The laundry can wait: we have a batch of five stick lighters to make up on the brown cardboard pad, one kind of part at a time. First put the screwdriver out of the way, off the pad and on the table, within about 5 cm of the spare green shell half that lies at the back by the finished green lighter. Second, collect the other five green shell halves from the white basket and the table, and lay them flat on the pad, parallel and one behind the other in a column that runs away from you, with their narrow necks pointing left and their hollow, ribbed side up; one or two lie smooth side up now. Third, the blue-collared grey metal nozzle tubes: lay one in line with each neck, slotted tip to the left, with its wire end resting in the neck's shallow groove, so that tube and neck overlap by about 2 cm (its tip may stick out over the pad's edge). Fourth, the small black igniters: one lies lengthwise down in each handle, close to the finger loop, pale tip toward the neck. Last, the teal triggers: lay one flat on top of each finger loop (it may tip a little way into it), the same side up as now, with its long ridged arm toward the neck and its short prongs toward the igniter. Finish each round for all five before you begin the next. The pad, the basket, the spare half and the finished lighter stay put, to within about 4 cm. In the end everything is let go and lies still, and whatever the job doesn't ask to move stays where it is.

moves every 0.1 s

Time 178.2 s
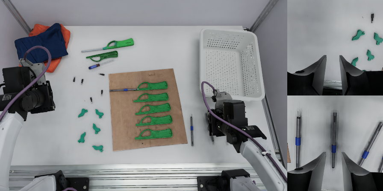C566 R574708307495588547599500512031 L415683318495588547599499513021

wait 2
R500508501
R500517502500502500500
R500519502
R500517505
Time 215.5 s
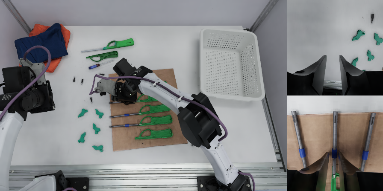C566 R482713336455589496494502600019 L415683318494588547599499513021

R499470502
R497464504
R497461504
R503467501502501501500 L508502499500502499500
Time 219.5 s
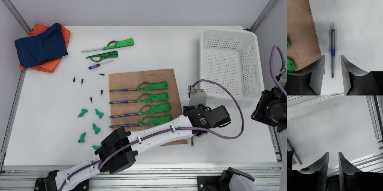C566 R602674308519587545592500461019 L554710307514588546599487496026

hold
hold
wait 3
L503509499
L506517498500501500500
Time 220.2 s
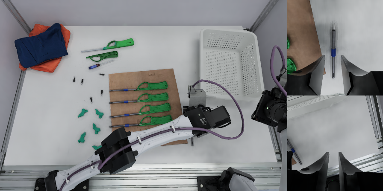C566 R603674308519587545592500461019 L553710307513588546599488496026

L506520498
L506520498
L505515498
L504512499
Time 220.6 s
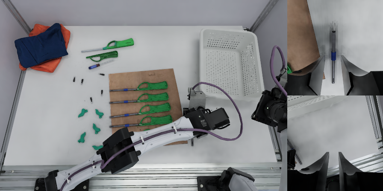C566 R603674308519587545592500461019 L554714307512588546599488496026

L503510499
L503509499
L502508499
L502506499
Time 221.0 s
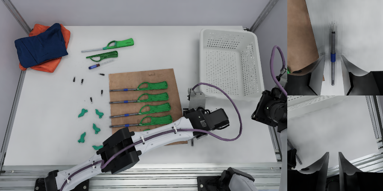C566 R603674308519587545592500461019 L554715307513588546599488496026

L502505499
L502506499
L501504499
L502502499
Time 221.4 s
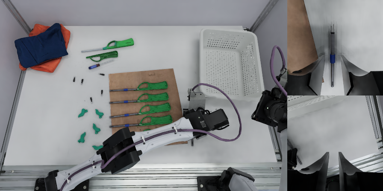C566 R603674308519587545592500461019 L555716307513588546599487496026

L501502499
hold
hold
hold
hold
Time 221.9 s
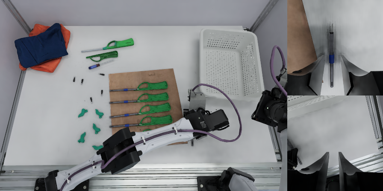C566 R603674308519587545592500461019 L555716307514587547599487495026

L499501500499501501474
L499501500499501501474
L499500499499501501484
L499500500499500501491
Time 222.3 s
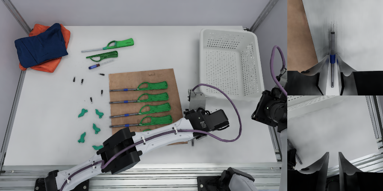C566 R603674308519587545592500461019 L555717307514587547599487495010

L499500500499500501491
L499500500499500501491
L499493500
L499486500
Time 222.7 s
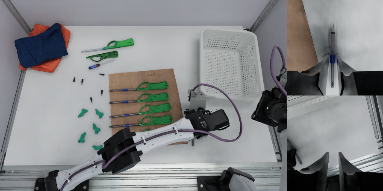C566 R603674308519587545592500461019 L555716307513588546599488496010

L490469498498506502491
L481452497497511503491
L467445495496520504491
L457434493495527504491
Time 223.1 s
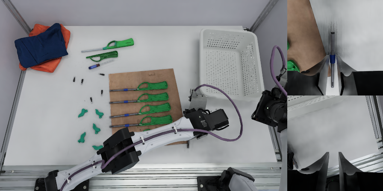C566 R603674308519587545592500461019 L548714304509591540599497485010

L447429494495534502491
L449430497495538498491
L446445495496542497491
L447459493496544496491
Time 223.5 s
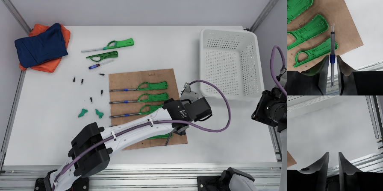C566 R603674308519587545592500461019 L529699301514595528589500454010

L448472491498546495491
L450478491499547492491
L452484491501546489491
L454488493502545486491
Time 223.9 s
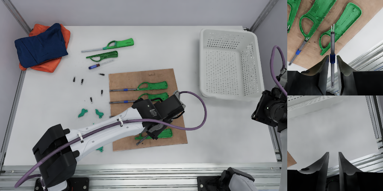C566 R603674308519587545592500461019 L508698297521597514564498423010

L457495494504543484491
L459502495506542482491
L464508496507539482491
L468510497508536481491
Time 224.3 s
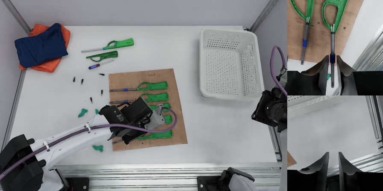C566 R603674308519587545592500461019 L489703293531595504533493406010

L482511500509530481491
L490512502509525481491
L505509505508518484491
L514506507506512486491
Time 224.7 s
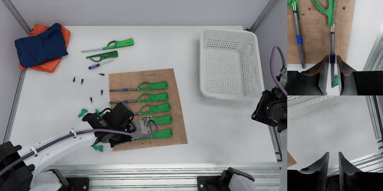C566 R603674308519587545592500461019 L481710293538592501513495401010

L518498507505508487491
L516496505503505489491
L510498501501503492491
L507498499500502494491
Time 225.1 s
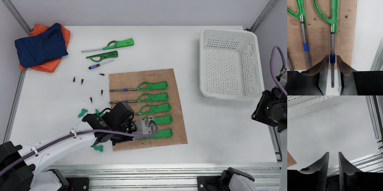C566 R603674308519587545592500461019 L484710295543590503509499400010

L506499498499502494491
L505499497499502494491
L504498498499501495491
L504497499500501496491
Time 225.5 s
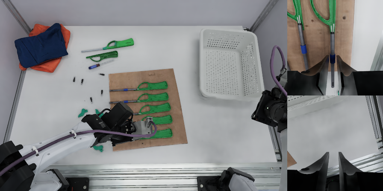C566 R603674308519587545592500461019 L485711294546589502508498400010

L504495500500500497491
L503495501
L501496500
L500496501
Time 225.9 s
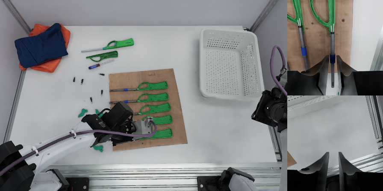C566 R603674308519587545592500461019 L486710294547588501507497400010

L500497501
L499498501
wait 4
L499504501500501500491
L500508501501502500491
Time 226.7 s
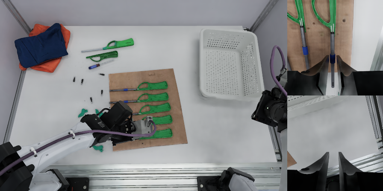C566 R603674308519587545592500461019 L486710294548588502508498400010

L500510501
L500511500
L500511500
L501510500
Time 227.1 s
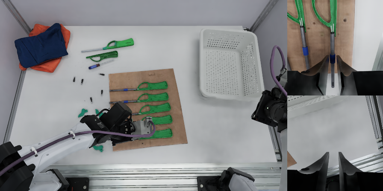C566 R603674308519587545592500461019 L485711295549587503507499400010

L501510500
L500509500
L499509499
L499510498
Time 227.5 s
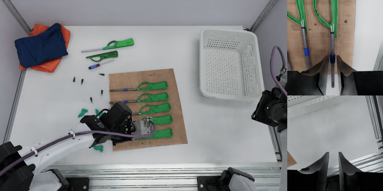C566 R603674308519587545592500461019 L486711295549587503507500400010

L499510498
L499509498
L499506499
L500502499
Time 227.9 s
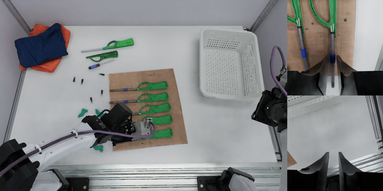C566 R603674308519587545592500461019 L485713295548588502506499400010

hold
hold
L500500500500500500514
L500500500500500500511
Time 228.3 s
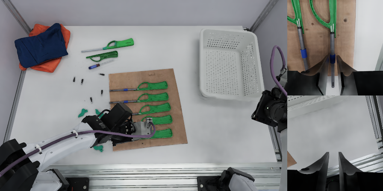C566 R603674308519587545592500461019 L485713295548588502506499400010

L500500500500500500510
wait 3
L500497500
L500495500
L500490500
L500485500
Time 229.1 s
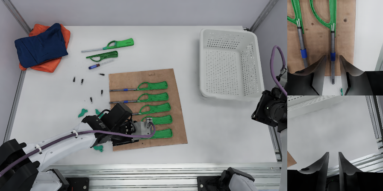C566 R603674308519587545592500461019 L485713295548588502506499400021

L500479500
L502472502
L504465503
L503462503
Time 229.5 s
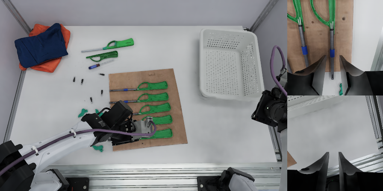C566 R603674308519587545592500461019 L485709294547588501506498400021

L499467505501496499500
L494472508499492501500
L484479517497479503500
L474482527495467505500
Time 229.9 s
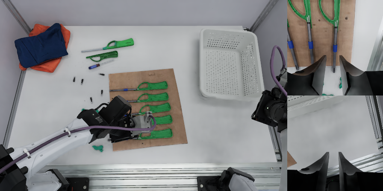C566 R603674308519587545592500461019 L485704296547588502509497400021

L465485538495454507500
L459487544494446509500
L457489547495441509500
L455493547494439509500
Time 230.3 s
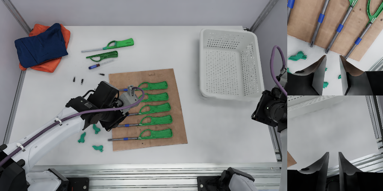C566 R603674308519587545592500461019 L472702309537591518558493419021

L453496546494438509507
L453496547495437508507
L453495548497437507506
L453495549499437507500
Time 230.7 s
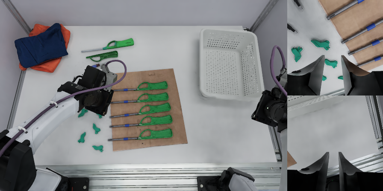C566 R603674308519587545592500461019 L459702322518595527593493464028

L455498547500440506500
L457501545502444506500
L465509538502454506500
L471513532503462506500
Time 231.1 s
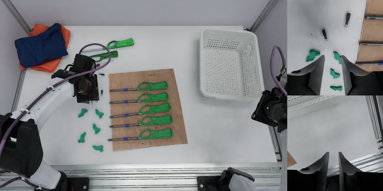C566 R603674308519587545592500461019 L448706334500596529599496512028

L482514524503475505500
L489511521505484504500
L494502518506490504500
L495497515506493504500
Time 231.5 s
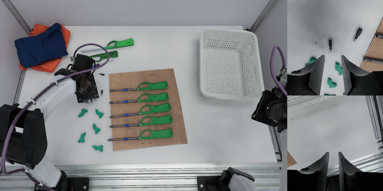C566 R603674308519587545592500461019 L446711336495596528597498525028

L494495512505494504500
L494495510504494504500
L493495509504495504500
L493495508503495504500
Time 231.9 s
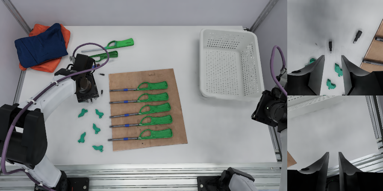C566 R603674308519587545592500461019 L445711337494595529596498527028

L494495508503496504500
L496495507503497502500
L498496504
L499498501
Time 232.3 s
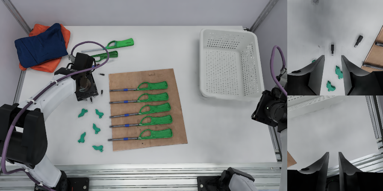C566 R603674308519587545592500461019 L444710339490594531595500530028

hold
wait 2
L499506504500502500500
L498514508
L498518508
